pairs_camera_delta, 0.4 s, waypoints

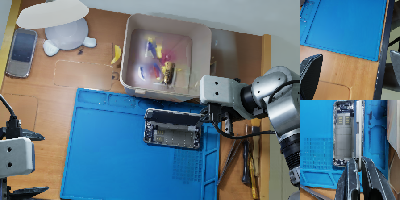R 104 34 655, -62 31 72, 6 -90 44, 4. L -178 102 543, 60 12 79, 12 96 -25, 73. Camera 697, 14 -24 -96

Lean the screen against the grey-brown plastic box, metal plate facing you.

R: position x=+5 y=-9 z=+7 rotation rx=-0.6 ry=-0.2 rz=+1.0 grip=-4 | L: position x=-1 y=+1 z=+1 rotation rx=-0.1 ry=-0.1 rz=-0.2 grip=+1
